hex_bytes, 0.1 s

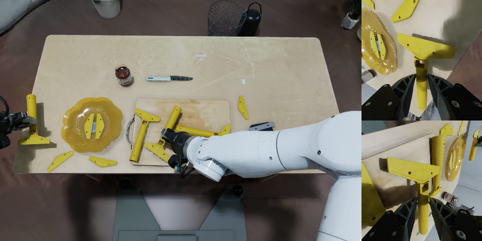R -32 791 270, -54 70 48, -67 -69 26, 23. L -499 789 307, 28 90 32, -90 36 -24, 23. Camera 851, 2 93 38, 100 -2 0

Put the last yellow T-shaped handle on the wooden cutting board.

80A7DB826800800800D6F800800800800800800CF7
